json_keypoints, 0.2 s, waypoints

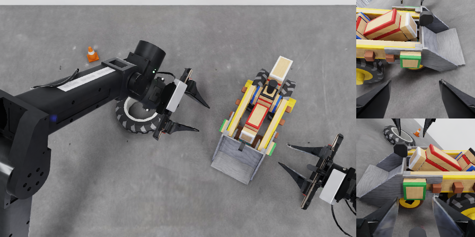R 285 -240 82, 60 77 -24, 75 -41 52, 39. L 371 -49 96, -13 -83 -55, -78 43 -46, 56. Camera -3 2 716, 51 0 -86, 1 -100 1
{"right": {"points": [214.0, -332.1, 111.0, 263.4, -227.9, 66.4, 307.5, -252.4, 97.3]}, "left": {"points": [386.3, 50.2, 161.7, 341.5, -32.6, 78.0, 400.7, -65.3, 113.5]}}

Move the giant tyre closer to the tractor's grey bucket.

{"right": {"points": [208.1, -338.1, 119.8, 256.7, -233.9, 74.6, 301.1, -258.0, 105.3]}, "left": {"points": [386.1, 72.5, 178.3, 346.7, -2.2, 84.7, 407.5, -36.1, 118.1]}}
